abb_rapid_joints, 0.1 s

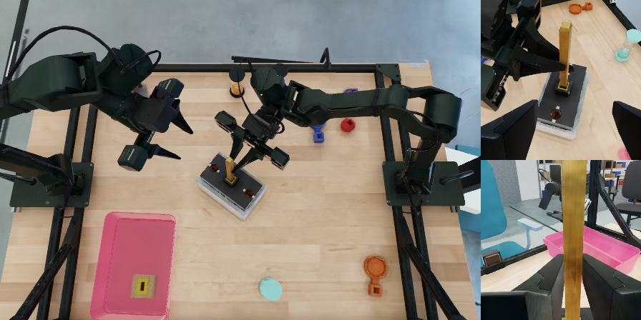R joints -17 108 68 17 -71 -24, -9 13 215, -79 60 -13, 60 80 1, 12. L joints 17 77 85 -58 27 28, 15 113 300, -27 -66 -70, -93 38 0, 55. Camera -226 -8 932, 31 0 -95, 0 -100 -1
T_ROB_R: MoveAbsJ [-17.3,107.5,68.4,17.0,-70.7,-23.9], vmax, fine, tool0;
T_ROB_R: g_MoveTo 12.0;
T_ROB_L: MoveAbsJ [16.9,77.2,85.0,-58.0,26.6,27.8], vmax, fine, tool0;
T_ROB_L: g_MoveTo 54.7;

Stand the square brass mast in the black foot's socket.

T_ROB_R: MoveAbsJ [-17.3,107.8,68.1,17.3,-70.7,-24.1], vmax, fine, tool0;
T_ROB_R: g_MoveTo 0.0;
T_ROB_L: g_MoveTo 55.4;
